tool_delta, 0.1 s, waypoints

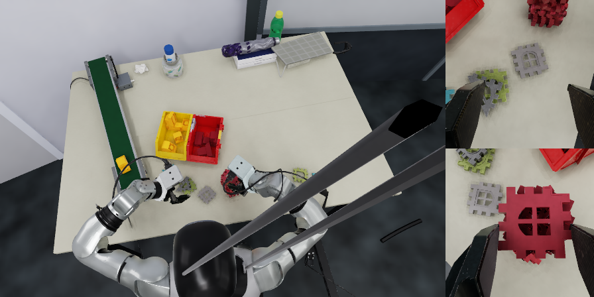R 26 877 320, -55 73 40, 60 1 80, 52. L -135 873 288, 61 73 30, 47 -3 -88, 62. Camera 1004, -1 90 44, 100 1 0

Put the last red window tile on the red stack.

R499502505499502502476 L500498498501500500501
